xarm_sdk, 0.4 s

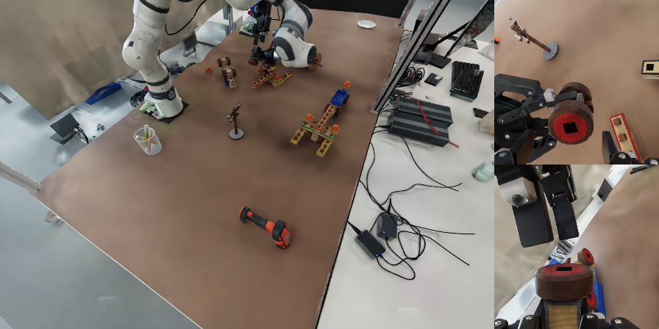R 330 -158 210, -88 30 -37, 48 59 -65, 32. L 323 -108 258, 18 -64 -75, -75 40 -53, 68. Camera 821 -1087 765, -29 48 -83, 87 49 -2
right.set_servo_cartesian([330.4, -157.8, 210.5, -119.5, -41.2, 91.6])
right.set_gripper_position(308)
left.set_servo_cartesian([322.6, -107.5, 258.5, -144.7, -23.7, -134.4])
left.set_gripper_position(653)

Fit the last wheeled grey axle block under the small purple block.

right.set_servo_cartesian([332.9, -161.3, 199.7, -120.2, -42.0, 92.2])
right.set_gripper_position(0)
left.set_servo_cartesian([319.0, -93.7, 269.7, -145.5, -22.9, -134.6])
left.set_gripper_position(645)
